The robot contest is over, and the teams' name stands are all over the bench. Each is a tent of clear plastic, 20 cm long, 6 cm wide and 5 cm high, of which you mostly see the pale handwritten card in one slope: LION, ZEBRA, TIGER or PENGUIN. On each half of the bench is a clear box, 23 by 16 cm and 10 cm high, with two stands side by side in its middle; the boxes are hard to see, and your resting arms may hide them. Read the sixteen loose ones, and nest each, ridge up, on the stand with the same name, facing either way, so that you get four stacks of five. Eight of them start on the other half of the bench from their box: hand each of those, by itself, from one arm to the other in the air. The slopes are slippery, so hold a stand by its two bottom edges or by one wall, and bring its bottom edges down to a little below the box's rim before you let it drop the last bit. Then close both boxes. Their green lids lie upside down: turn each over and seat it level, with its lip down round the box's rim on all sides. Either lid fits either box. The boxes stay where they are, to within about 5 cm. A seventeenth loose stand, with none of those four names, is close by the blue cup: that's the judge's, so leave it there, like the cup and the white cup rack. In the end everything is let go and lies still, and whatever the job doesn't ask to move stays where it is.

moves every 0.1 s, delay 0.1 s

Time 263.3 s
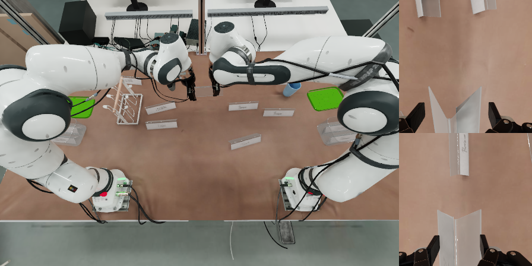C569 R516683380500600500507500400060e606582305 L490687378521598502493500600089e397578298

R498503501 L501498503
hold
hold
R501498499 L499500498
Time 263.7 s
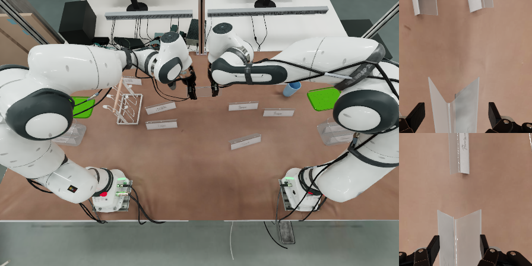C569 R515684381500600500507500400060e605583306 L491686380522598502492499600089e398579298

R501498499 L498500498
R501498499 L498500498
R502499499 L498500498
R502499499 L499500498
R502499499
R502499499
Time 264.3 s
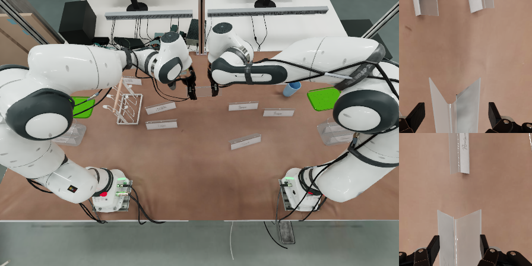C569 R515684381500600500507500400060e605583306 L491687379521598502493500600089e398579298

R502499499
R502499499
R502499499
R502499499
R501499499
R501499499
R501499499
R501499499
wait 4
L499499500500500500460
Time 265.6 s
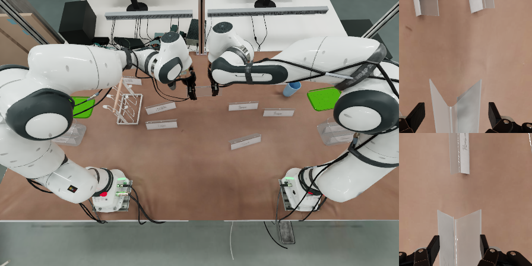C569 R515683381500600500507500400060e605583306 L490687379521598502493500600089e398579298

L499499500500500500460
L499499500500500500460
L499499500500500500460
L499499500500500500460
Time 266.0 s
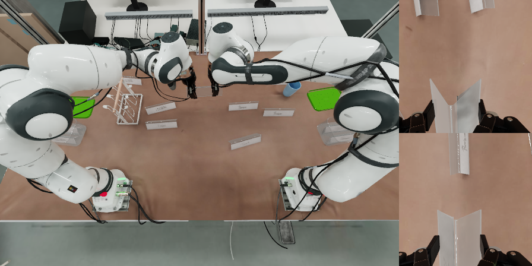C569 R516684381500600500507500400060e605583306 L491686379521598502493500600061e398579298

L499499500500500500460
L499499500500500500460
hold
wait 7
R500501499500500500528
